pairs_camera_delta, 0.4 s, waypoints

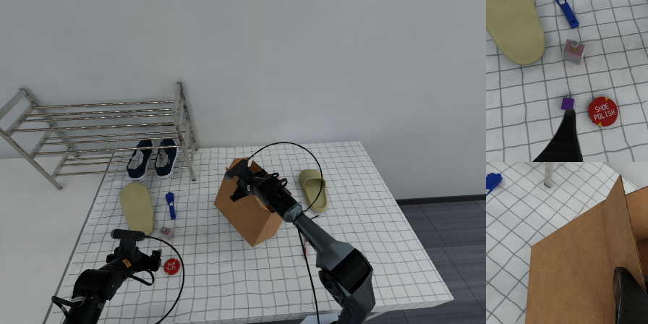R -8 73 837, -35 0 94, 74 -62 27, 3. L -294 274 713, 4 8 100, 100 8 -5, 78. Camera 926, 1 -67 -74

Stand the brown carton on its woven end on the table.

R: position x=-35 y=+32 z=-15 rotation rx=+7.1 ry=+7.0 rz=-5.0 grip=-3 | L: position x=+0 y=+0 z=+0 grip=+1
